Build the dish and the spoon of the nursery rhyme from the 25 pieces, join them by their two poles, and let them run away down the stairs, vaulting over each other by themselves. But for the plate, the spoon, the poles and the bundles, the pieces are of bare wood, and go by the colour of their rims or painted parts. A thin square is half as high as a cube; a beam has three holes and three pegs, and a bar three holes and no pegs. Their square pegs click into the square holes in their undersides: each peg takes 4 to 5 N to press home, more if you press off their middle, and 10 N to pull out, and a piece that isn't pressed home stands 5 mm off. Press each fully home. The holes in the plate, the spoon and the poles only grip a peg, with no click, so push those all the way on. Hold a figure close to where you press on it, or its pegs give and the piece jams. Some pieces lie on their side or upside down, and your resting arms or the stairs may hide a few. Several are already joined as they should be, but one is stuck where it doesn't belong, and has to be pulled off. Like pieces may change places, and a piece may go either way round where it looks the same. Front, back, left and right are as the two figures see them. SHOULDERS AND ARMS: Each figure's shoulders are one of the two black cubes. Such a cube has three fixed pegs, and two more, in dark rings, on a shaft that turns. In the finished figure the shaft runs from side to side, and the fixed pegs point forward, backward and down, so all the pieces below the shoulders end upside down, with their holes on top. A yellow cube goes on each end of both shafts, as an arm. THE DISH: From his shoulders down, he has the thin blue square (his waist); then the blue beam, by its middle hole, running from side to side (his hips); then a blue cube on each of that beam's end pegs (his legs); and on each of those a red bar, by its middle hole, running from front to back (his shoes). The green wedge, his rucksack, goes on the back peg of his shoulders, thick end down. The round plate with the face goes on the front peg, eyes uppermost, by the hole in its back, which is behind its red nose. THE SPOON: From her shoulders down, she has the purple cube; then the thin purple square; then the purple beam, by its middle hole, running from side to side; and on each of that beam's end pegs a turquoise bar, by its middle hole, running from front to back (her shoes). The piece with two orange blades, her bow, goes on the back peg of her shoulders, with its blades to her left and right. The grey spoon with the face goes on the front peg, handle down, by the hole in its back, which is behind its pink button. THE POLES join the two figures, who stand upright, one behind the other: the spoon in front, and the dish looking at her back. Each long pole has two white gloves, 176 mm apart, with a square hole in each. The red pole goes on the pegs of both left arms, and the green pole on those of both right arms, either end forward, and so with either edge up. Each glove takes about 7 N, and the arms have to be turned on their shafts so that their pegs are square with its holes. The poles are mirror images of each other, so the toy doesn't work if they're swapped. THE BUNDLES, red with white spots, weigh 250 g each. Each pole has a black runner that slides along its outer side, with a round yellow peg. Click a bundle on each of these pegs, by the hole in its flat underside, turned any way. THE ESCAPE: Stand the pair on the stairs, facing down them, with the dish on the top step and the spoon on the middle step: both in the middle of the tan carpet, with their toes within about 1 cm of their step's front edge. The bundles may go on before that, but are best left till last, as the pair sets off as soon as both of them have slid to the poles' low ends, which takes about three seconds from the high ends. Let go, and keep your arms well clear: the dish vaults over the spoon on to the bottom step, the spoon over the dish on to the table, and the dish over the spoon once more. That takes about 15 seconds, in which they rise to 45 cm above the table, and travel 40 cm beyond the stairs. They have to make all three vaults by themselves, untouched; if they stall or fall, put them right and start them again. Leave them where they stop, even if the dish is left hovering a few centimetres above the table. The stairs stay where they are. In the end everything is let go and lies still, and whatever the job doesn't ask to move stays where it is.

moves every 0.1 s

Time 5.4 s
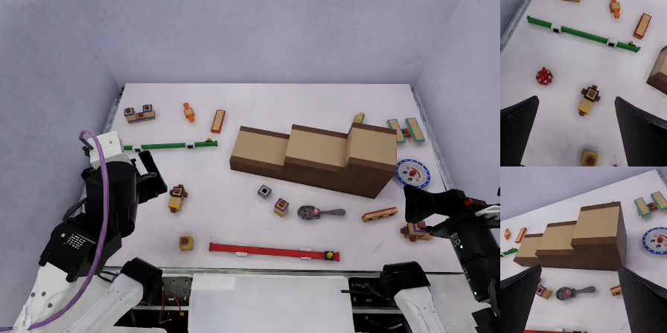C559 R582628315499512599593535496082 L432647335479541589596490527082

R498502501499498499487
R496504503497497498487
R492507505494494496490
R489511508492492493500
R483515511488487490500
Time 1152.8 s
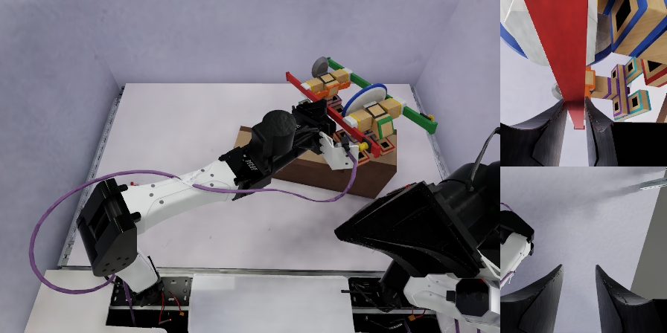C559 R524576274417488445525404483033 L541624364577503563517595474018

L510494515497472505490
L510494511498473504490
L510494509498473503490
L511495506498472502490
L512497503498472502490
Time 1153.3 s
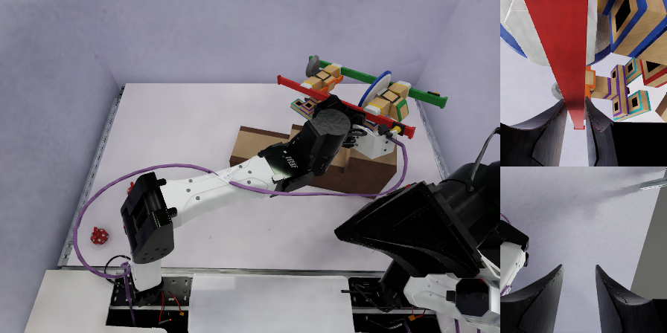C559 R524576274417488445525404483033 L547624368553511584516596477018

L513501498498472501490
L512505494499472501490
L510510489499472501490
L508514486500472501490
L504521481501473501490
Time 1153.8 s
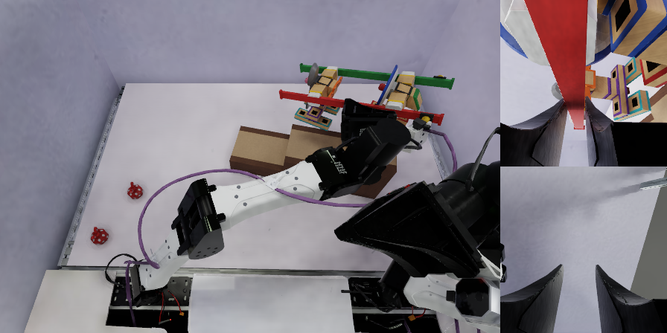C559 R524576274417488445525404483033 L555626367525511596522596483018

L500525478501475501490
L497525479501478502490
L495523483501483502490
L494519487501488502490
L492516490501491502490
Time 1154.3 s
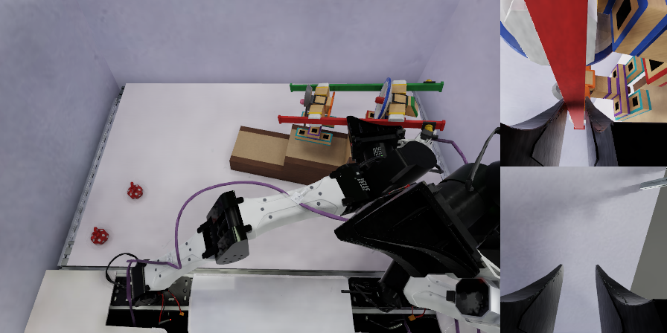C559 R524576274417488445525404483033 L556633362506509599526596490018

L494515491501493502490
L497518491501495503490
L499517491500496502490
L500516492500498502490
L500512492
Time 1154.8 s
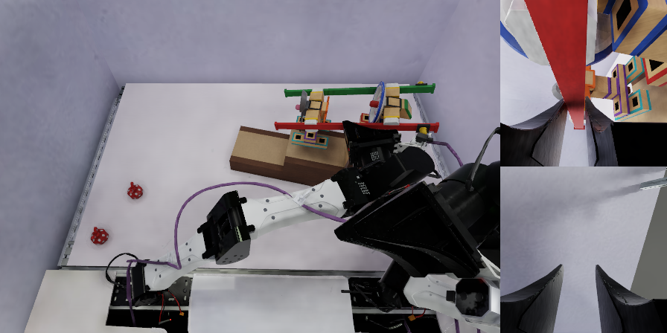C559 R524576274417488445525404483033 L555637361502508600526596491018

L500514492
L499510493
L499505492
L498502492
L498501492
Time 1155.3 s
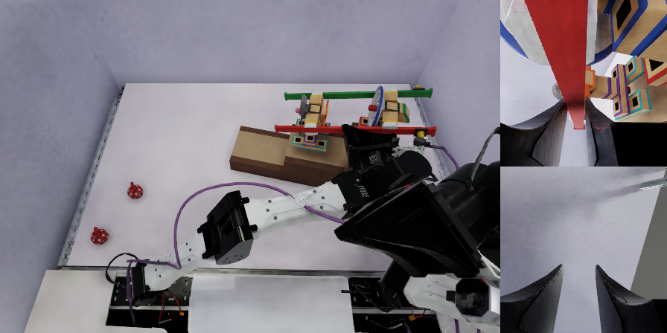C559 R524576274417488445525404483033 L555640361502509600525596491018

L498501492
L498500492
L498499492
L498499492
L498500492
L498499492
L498499492
L498499492
L498499492
L498499492
L498500493
L497499495
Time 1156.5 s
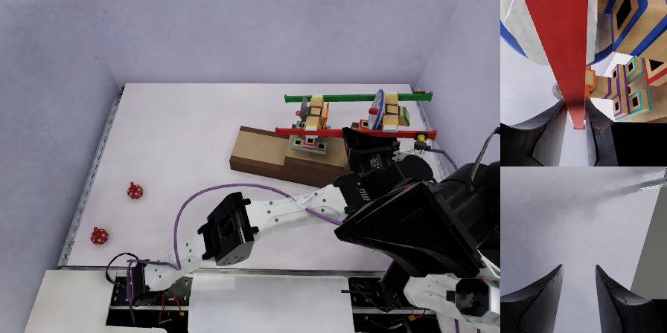C559 R524576274417488445525404483033 L556642360501509600524597491018

L496497498
L496495500
L495493501
L495493501
L495493501
L495493501
L495493501
L496493501
L496493501
L495493501
L495493501
L495495501501498498490
L494496500502498497490
L493499500503498496490
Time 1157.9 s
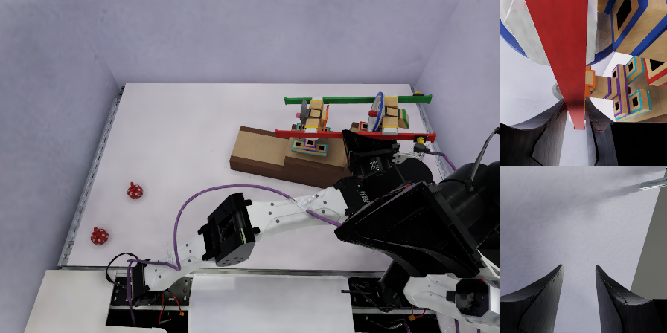C559 R524576274417488445525404483033 L556644359501508600524597492018

L492501499504498495490
L492493499504498495490
L492483500504498494490
L492483500503498496490
L493483500503499496490
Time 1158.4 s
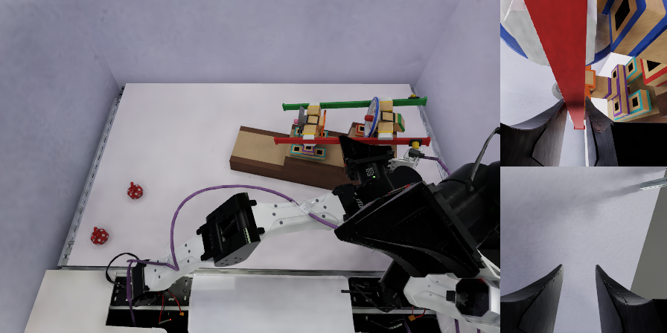C559 R524576274417488445525404483033 L555648359499505600528596495018

L493484501502500497490
L494483501
L494482501
L495483501
L495483501
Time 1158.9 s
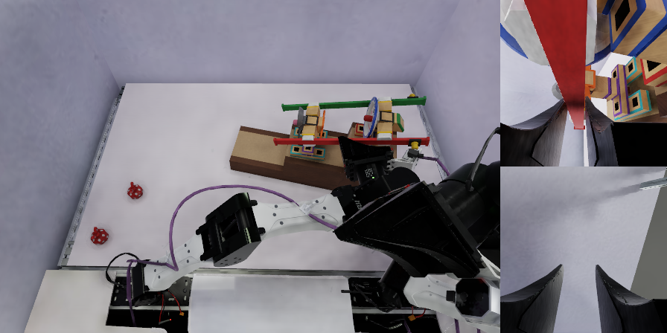C559 R524576274417488445525404483033 L555648359498504600529596496018

L495483501
L495483501
L495483501
L496483501
L497485502
L498488502
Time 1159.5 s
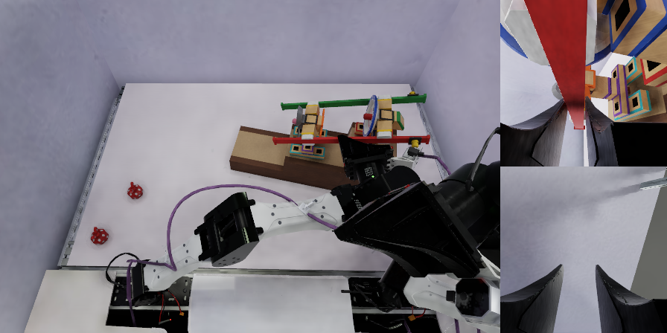C559 R524576274417488445525404483033 L554646358498504600530595497018

L498489502
L498489502
L498489502
L498489502
L498489502
L498489501
L499491501
L500494501
